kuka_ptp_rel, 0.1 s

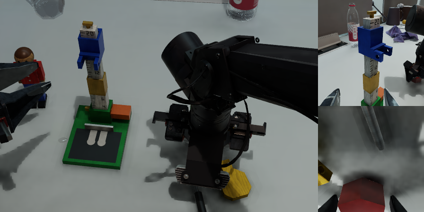R joints 34 123 90 -44 11 -141, 398 -78 15, 25 -3 -97, 11 99 -1, 55. L joints 3 101 31 68 56 4, 390 183 156, 61 -79 -4, -79 -61 1, 44. Camera -31 -29 623, 63 5 -77, 7 -100 0

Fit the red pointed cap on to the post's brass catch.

R: PTP_REL {A1 0.04, A2 -0.01, A3 -0.02, A4 0.06, A5 0.09, A6 0.05}
R: GRIP(51.6)
L: GRIP(44.8)
